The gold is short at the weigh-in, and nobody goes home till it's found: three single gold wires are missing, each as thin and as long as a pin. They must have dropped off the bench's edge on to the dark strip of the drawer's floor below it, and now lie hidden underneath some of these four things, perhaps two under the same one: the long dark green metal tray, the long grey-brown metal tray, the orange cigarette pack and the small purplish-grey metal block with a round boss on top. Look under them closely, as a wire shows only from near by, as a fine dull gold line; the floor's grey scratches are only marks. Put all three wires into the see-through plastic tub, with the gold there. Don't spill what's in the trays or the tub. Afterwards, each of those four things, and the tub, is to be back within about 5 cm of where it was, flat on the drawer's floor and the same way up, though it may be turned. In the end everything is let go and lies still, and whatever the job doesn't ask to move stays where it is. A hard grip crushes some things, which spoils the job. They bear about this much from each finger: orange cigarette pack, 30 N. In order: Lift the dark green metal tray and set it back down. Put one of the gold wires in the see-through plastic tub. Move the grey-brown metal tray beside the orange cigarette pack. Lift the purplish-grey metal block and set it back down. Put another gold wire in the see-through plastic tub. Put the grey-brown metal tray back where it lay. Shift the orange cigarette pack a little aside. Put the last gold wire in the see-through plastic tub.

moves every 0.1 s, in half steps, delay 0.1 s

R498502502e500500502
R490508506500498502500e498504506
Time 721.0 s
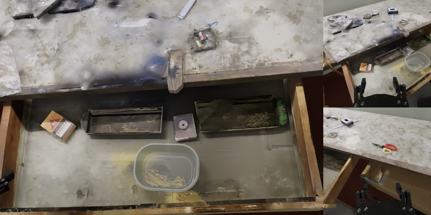C566 R607644301472557577594498535070e602650190 L395648285536557574590499457070e393615161

R481516515498494504500e497508512
R471526523498492504500e497510520
R459532530498488506500e495514526
R447538534496486508500e493518532
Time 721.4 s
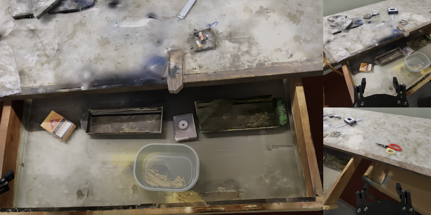C566 R603648305468558575592500539070e601652193 L395648285536557574590499457070e393615161

R434540541496482508500e492518540
R422542546496480506500e490518544
R410544546496476506500e488518551
R398544547496474506500e488518555
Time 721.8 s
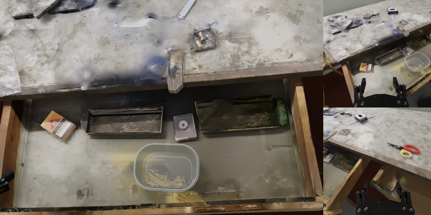C566 R589658312456559568586506550070e600655200 L395648285536557574590499457070e393615161

R386546547496472504500e487516559
R378544544498468500500e487514563
R372542538498466498500e485510567
R367540532498464496500e485506571
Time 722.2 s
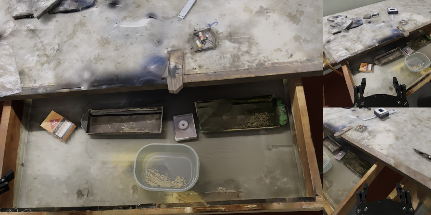C566 R566668321443560556574509567070e597658212 L395648285536557574590499457070e393615161

R365540526498464492500e485502573
R367538518500462490500e483498573
R370538510499462488500e483494573
R378538502501462484500e483490573
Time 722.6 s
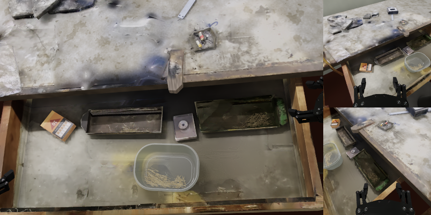C566 R540678324434565538555507583070e594658225 L395648285536557574590499457070e393615161

R390538497503462480500e483486571
R402540492503462478500e485482569
R413540490503464478500e485480565
R427540487505466478500e485478559
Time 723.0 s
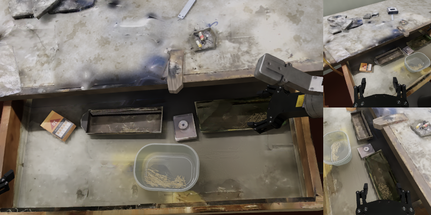C566 R519687322437575521532500595070e592656238 L395648285536557574590499457070e393615161

R443538487505470476500e486476553
R457538488505472476500e488476549
R468534491507474478500e488476545
R478530493505478480500e490478537
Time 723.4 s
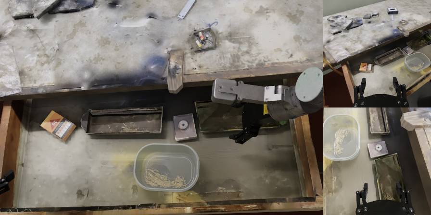C566 R509696319447584511511494599070e589651248 L395648285536557574590499457070e393615161

R486526495505482482500e491480530
R490520496505486486500e493484524
R494514498504488490500e495488518
R496508500502492494500e497492512
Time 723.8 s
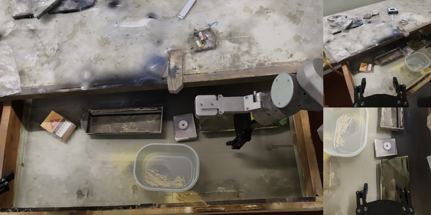C566 R506702318456589508498490599070e588648253 L395648285536557574590499457070e393615161

Re498496504
hold
hold
hold
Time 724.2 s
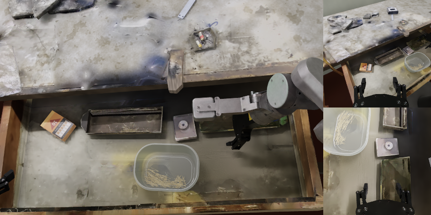C566 R506702318457590507495490599070e587647255 L395648285536557574590499457070e393615161

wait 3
R498510502500504500460
R496518504500506500460
R494524500500504500466
R494526498500502500484e504492506
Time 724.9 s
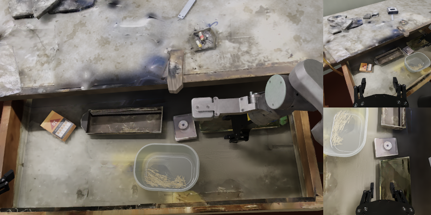C566 R505704319458590509497489599035e586648254 L395648285536557574590499457070e393615161

R496528498498500500494e506488508
R504526504
R502514504500502500476
R498506498500500500476
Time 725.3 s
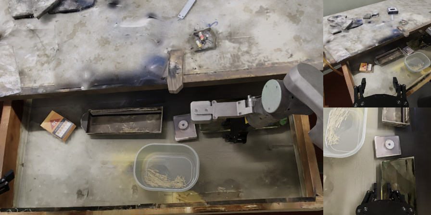C566 R505709319458590508498490599020e586647255 L395648285536557574590499457070e393615161

R500502498500500500486
hold
hold
hold
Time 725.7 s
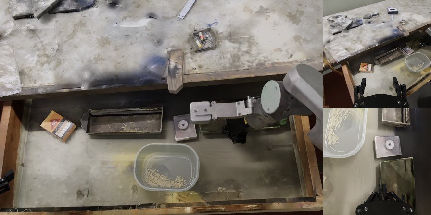C566 R504709318458590508498490599002e586647255 L395648285536557574590499457070e393615161

R500500500
R500498500
R500494500
R500488500e512484509
R502480500e515478511
R506474506
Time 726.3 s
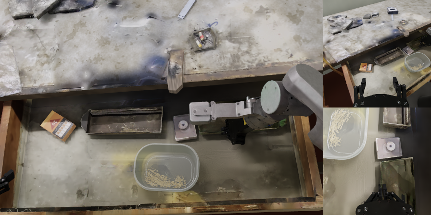C566 R504708317457590508498491600002e587646256 L395648285536557574590499457070e393615161

R502460506
R500452500
R499444484
R500440466e534470498
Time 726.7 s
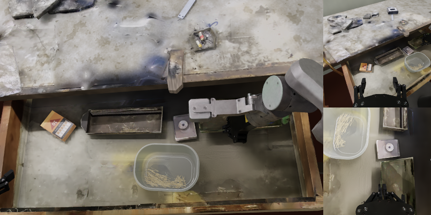C566 R504702316458590508498491600002e590643257 L395648285536557574590499457070e393615161

R500442450e540470494
R504444448
R501446442
R499446440
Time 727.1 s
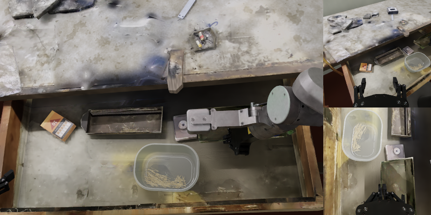C566 R504691306458590508498490600002e596638255 L395648285536557574590499457070e393615161

R499446440
R499446438e528472493
R500466464e520476497
R504486496
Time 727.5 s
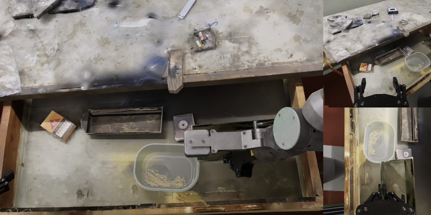C566 R504682293457590507498491600002e600636253 L395648285536557574590499457070e393615161

R502496506
R502496504
R500496504
R500496504
R500498504
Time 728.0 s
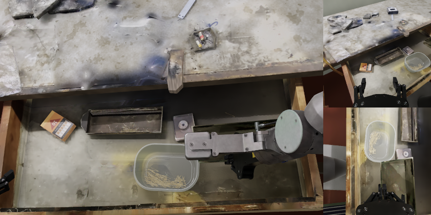C566 R504681293458590508498490599002e602634253 L395648285536557574590499457070e393615161

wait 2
R510500496502496498499e512486497
R537502480506488494499e540452488
R572504461508482490499e569412471
R594500448504486492499e584388448
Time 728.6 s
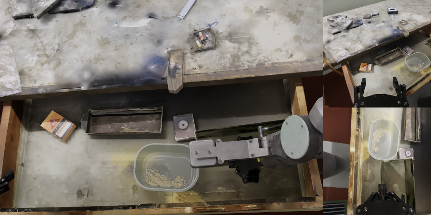C566 R508681290459591507491488599002e606628251 L395648285536557574590499457070e393615161

R592492444500496498499e579388428
R572486451498504504499e563408423
R545486468498506506499e537442442
R522492489e517474471
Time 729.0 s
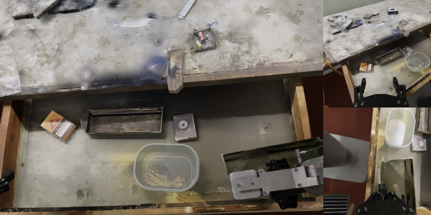C566 R522680278457590504488490599002e619610241 L395648285536557574590499457070e393615161

R508498500
hold
hold
hold
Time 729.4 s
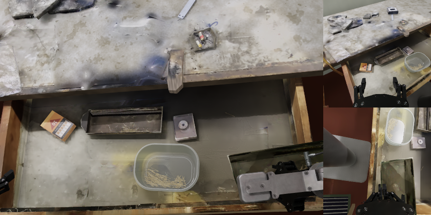C566 R524679278457590505489489599002e621607237 L395648285536557574590499457070e393615162

L502502502e500504502
L512510503500502498500e496512506
L526522509498506494500e493526512
L541530514496508490500e489538521
L555536520497510488500e487550527
L567540525497514488500e486558535
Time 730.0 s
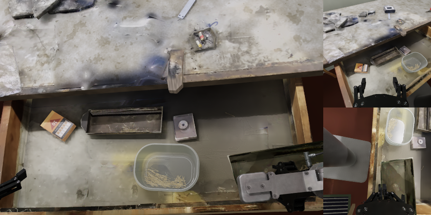C566 R524680277457590505489489599002e621607237 L400654287541557571588495454070e392621164

L583540528495518488500e482564545
L596536532496522490500e480566555
L606534531496526492500e481566565
L612530531496528494500e481562573
